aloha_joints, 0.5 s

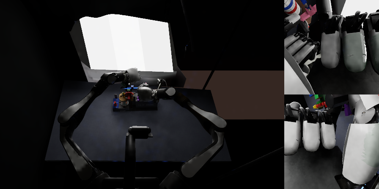R joints -6 -73 77 -120 38 -17, 545 -47 200, 50 2 -87, 4 -100 0, 14, tips 30 93 68, 32 53 72, 19 75 5, 35 73 -7, 50 72 -24. L joints -7 -81 92 152 -36 -54, 579 64 240, -6 -15 -99, 56 -83 9, 54, tips 37 -118 68, 38 -40 71, 19 -76 8, 34 -73 -5, 46 -74 -24. Camera -130 -3 1137, 57 -1 -82, 0 -100 2
[-0.130, -1.417, 1.598, 2.652, -0.633, -0.937, 0.56, 0.037, -0.118, 0.068, 0.038, -0.040, 0.071, 0.019, -0.076, 0.008, 0.034, -0.073, -0.005, 0.046, -0.074, -0.024, -0.102, -1.267, 1.349, -2.087, 0.666, -0.305, 0.15, 0.030, 0.093, 0.068, 0.032, 0.053, 0.072, 0.019, 0.075, 0.005, 0.035, 0.073, -0.007, 0.050, 0.072, -0.024]

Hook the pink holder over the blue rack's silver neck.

[-0.130, -1.417, 1.598, 2.652, -0.633, -0.937, 0.63, 0.037, -0.118, 0.068, 0.038, -0.040, 0.071, 0.019, -0.076, 0.008, 0.034, -0.073, -0.005, 0.046, -0.074, -0.024, -0.112, -1.272, 1.352, -2.059, 0.658, -0.325, 0.00, 0.030, 0.093, 0.068, 0.032, 0.053, 0.072, 0.019, 0.075, 0.005, 0.035, 0.073, -0.007, 0.050, 0.072, -0.024]
